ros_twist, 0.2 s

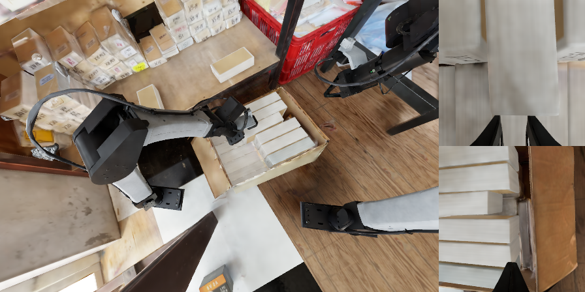R 379 -267 140, 18 36 -92, 47 -85 -24, 0. L 294 9 -20, 21 -37 -91, -88 -48 -1, 20. Camera 54 -10 567, 29 17 -94, 10 -98 -15

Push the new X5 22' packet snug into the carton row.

right_twist: {linear: {x: 0.000, y: 0.000, z: 0.000}, angular: {x: 0.00, y: 0.00, z: 0.00}}
right_gripper: {position: 0.000}
left_twist: {linear: {x: 0.031, y: -0.049, z: 0.002}, angular: {x: -0.01, y: 0.00, z: -0.01}}
left_gripper: {position: 0.020}
